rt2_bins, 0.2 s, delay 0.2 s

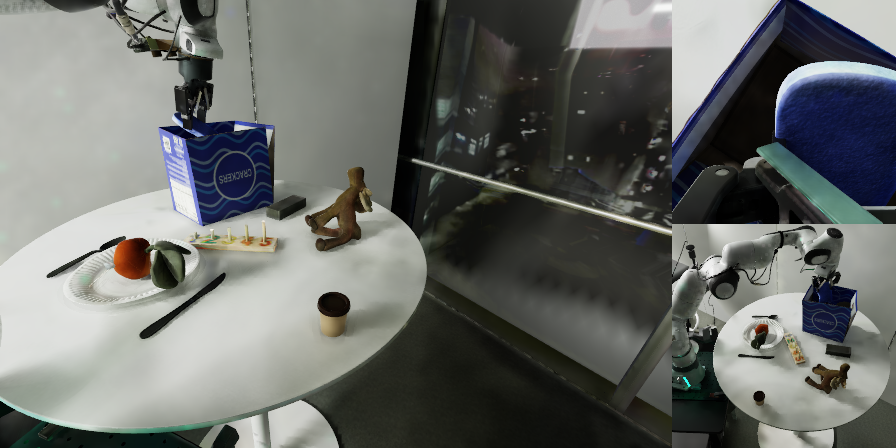R 662 343 241, -1 21 -98, 96 28 5, 63. Camera 34 -317 374, 83 33 -44, 39 -92 4

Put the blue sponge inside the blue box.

0 128 128 96 128 130 128 189
